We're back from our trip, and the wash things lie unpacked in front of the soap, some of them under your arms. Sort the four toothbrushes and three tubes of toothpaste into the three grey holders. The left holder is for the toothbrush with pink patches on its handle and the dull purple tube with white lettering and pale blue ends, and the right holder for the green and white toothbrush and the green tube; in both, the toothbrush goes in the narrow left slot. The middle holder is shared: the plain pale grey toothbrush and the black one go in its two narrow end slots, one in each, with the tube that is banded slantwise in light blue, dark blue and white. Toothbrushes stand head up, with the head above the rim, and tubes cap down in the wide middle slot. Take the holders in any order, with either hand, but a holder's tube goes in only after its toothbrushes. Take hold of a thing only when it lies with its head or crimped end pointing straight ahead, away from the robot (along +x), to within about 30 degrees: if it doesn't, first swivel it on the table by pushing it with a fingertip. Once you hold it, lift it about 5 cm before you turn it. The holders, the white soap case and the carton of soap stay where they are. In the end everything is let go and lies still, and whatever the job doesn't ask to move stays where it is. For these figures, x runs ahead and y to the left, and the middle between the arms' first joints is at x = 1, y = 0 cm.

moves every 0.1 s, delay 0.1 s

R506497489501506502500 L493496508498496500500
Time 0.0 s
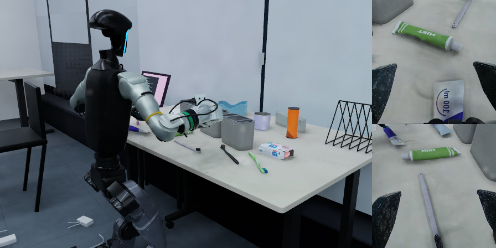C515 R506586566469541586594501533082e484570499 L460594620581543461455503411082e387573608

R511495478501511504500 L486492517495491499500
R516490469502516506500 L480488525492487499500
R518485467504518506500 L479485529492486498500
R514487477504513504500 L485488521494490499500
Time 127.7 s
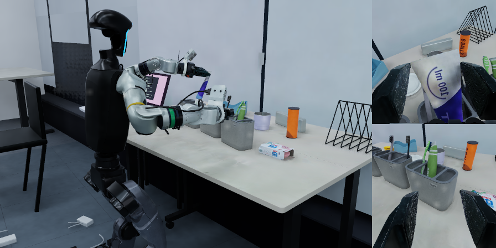C515 R534568541545515588589501454045e471560485 L527545624597513521520510402052e441549625

L524494499508495483490
L521500501507496488490
L513513502505497494490
L506524502503498498490
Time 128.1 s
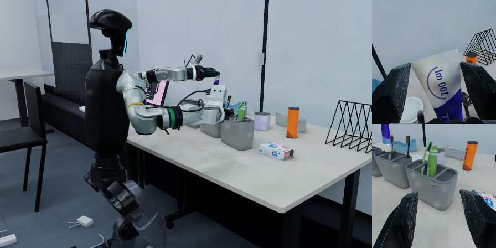C515 R534568541545515588589501454045e471560485 L535546623597496526526512404052e446555620

L501530501e498522493
L500531498e498522492
L500530497501501499490
L499529499
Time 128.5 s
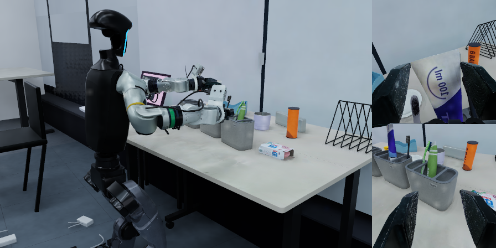C515 R534568541545515588589501454045e471560485 L535557624596498527527512405052e446561618

L499535496
L499538496501501500490
L499532496
L499526496
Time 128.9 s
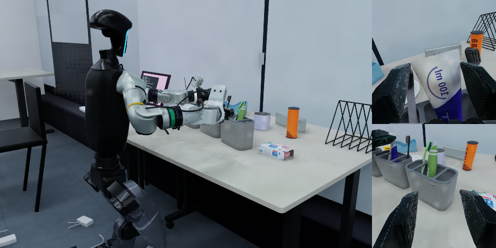C515 R534568541545515588589501454045e471560485 L534571624596498528528511405052e446567614

L499515495
L500506495502502500490
L500501494502502500515
L501501494502502500515
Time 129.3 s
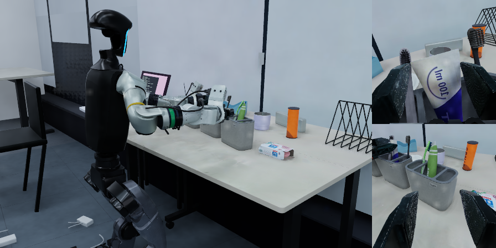C515 R534568541545515588589501454045e471560485 L534575625596497528528511405053e446569612

L501500494502502500512
L501501494
L501501495
L500500496
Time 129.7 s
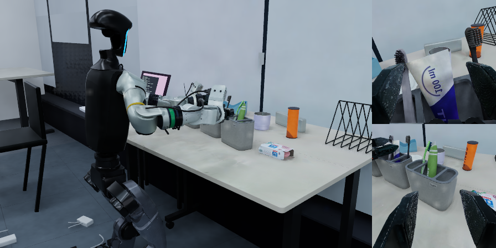C515 R534568541545515588589501454045e471560485 L534575624596497527527513405065e446569612

L500500498
L491497496
L482496496
L480496493
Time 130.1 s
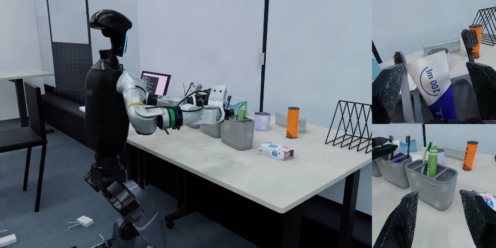C515 R534568541545515588589501454045e471560485 L532574623596496527527514405065e444569613

L488498492
L490498494
L490499497
L489499499
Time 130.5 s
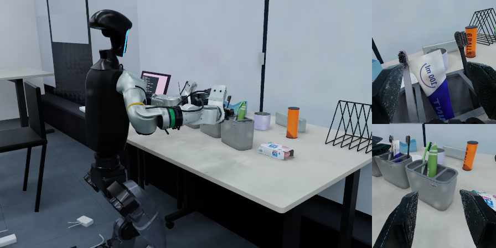C515 R534568541545515588589501454045e471560485 L528573621597496526526514405065e439570617

L490500499
L491500499
L491501499
L491500499
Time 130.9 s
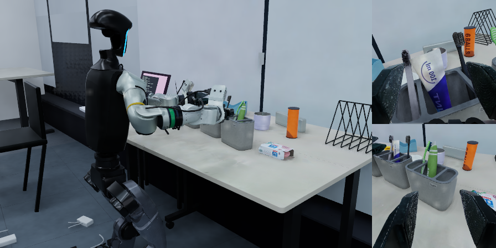C515 R534568541545515588589501454045e471560485 L524572620597496525526514404065e437570618

L493501500
L496501501
L498503503
L498503504
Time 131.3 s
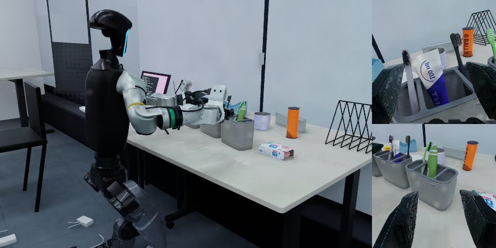C515 R534568541545515588589501454045e471560485 L523571619597495525525514404065e435570619

L498503504
L498503504
L499502503
hold
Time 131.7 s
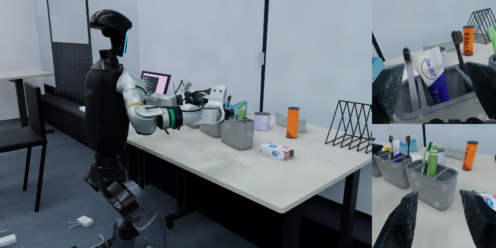C515 R534568541545515588589501454045e471560485 L522572619597496526526514404065e435570619

hold
hold
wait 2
L491502508496496503500
L482503516492492506500
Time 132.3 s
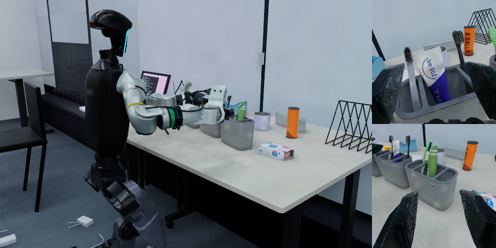C515 R534568541545515588589501454045e471560485 L521572621596498528528513405065e433570620

L474503521488489508500
L472503522487488509500
L470504523486487509495
L469503523486486509495
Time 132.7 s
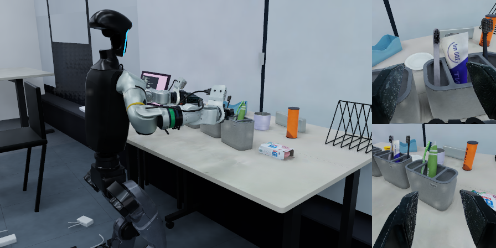C515 R534568541545515588589501454045e471560485 L511574630590513542542504409064e427568624

L469504524486486509495
L469504525486487510500
L469505525486486510500
L469504525486486510500e486493504
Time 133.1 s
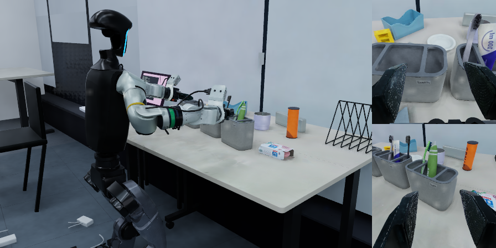C515 R534568541545515588589501454045e471560485 L500575640578531554558496419059e421565627

L469505524486486509495
L468505526486486509495
L479502517491491506500
L479505517490491506500
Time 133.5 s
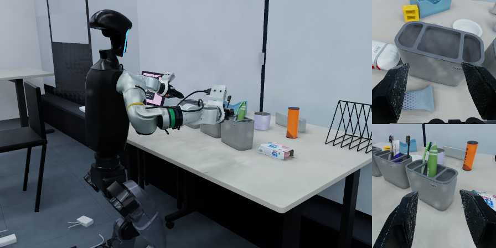C515 R534568541545515588589501454045e471560485 L489576648564547560571492430055e417562628

L474507522489489507500
L477506520492490506500
L476508518491491506500e493501499
L473510521490490507500e493503498
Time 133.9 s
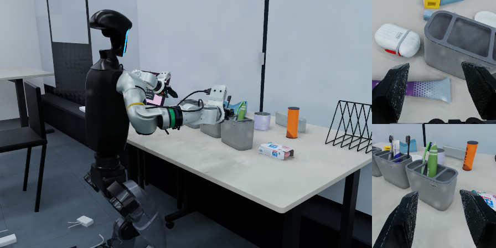C515 R534568541545515588589501454045e471560485 L482579654554558561579491439055e414559629

L474508521491490506500
L474508521492491506495
L470511522492490507495
L469513522491490507500e497507497
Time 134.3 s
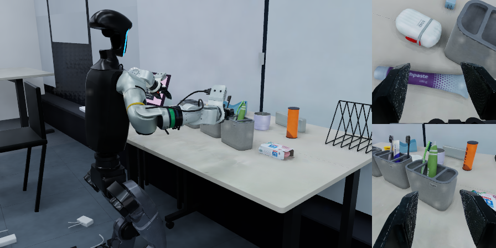C515 R534568541545515588589501454045e471560485 L472582661541568560586493450051e411560629

L469515521491490506500
L467515523492490506500
L466516523492491506500
L467517523492491506500
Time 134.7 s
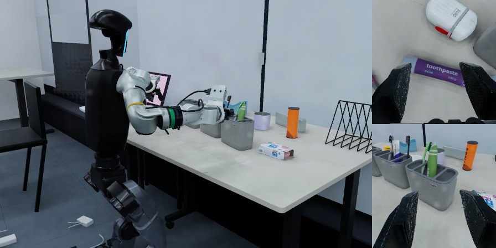C515 R534568541545515588589501454045e471560485 L462587669529577557592494461051e410561628

L468517521492491506500e501501500
L470517519493492506500e504503500
L476512515495494504500
L479509513497495504500
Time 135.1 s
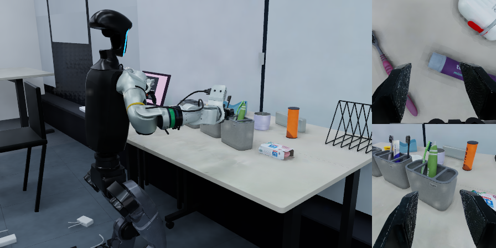C515 R534568541545515588589501454045e471560485 L452592675520583552595496470051e410560628

L483508511497496504500
L484506511498496504500
L486507508498497504500e507502500
L487507506498498503500e507504500
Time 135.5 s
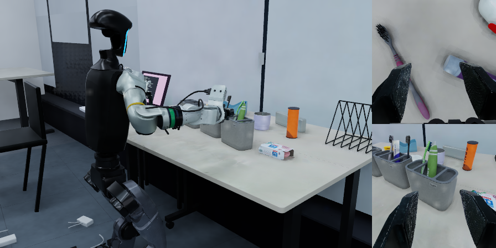C515 R534568541545515588589501454045e471560485 L448595678515586549596498474051e411559629

L489504506498498502500
L489503507499498503500
L491504505499498503500
L490505505499498503500
